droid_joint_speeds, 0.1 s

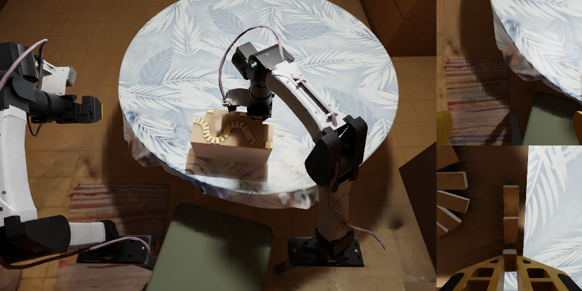R joints 31 118 119 -85 8 -53, 366 -121 179, 16 -6 -99, 98 -11 17, 8. L joints 13 77 98 -83 8 11, 279 354 305, 48 -2 -88, 1 -100 3, 93. Camera -112 -23 841, 48 3 -87, 2 -100 -2

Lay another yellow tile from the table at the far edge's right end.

[0.00, 0.00, 0.02, -0.02, 0.00, 0.01, 0.97, 0.00, 0.00, 0.00, 0.00, 0.00, 0.00, 0.00]
